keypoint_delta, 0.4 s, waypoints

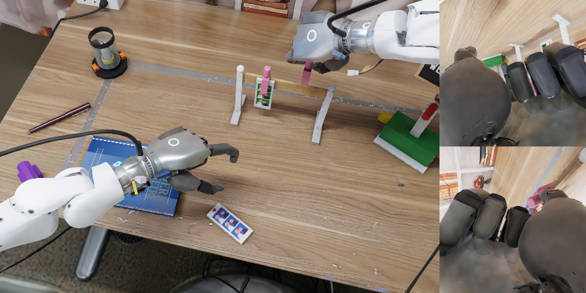R 183 678 608, 18 86 48, 86 10 -51, 14, tips -40 -153 232, -38 -173 231, -11 -138 135, 9 -142 131, 21 -151 119. L 6 777 408, 55 84 3, 40 -29 87, 51, tips -59 141 231, -57 201 230, -18 148 133, 0 151 127, 13 162 117. Camera 903, 0 86 52, 100 0 0

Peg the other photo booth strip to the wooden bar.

R499509499513502491489498505m500500500 L537516469472529477447511475t500500500i500500500m500500500l500500500
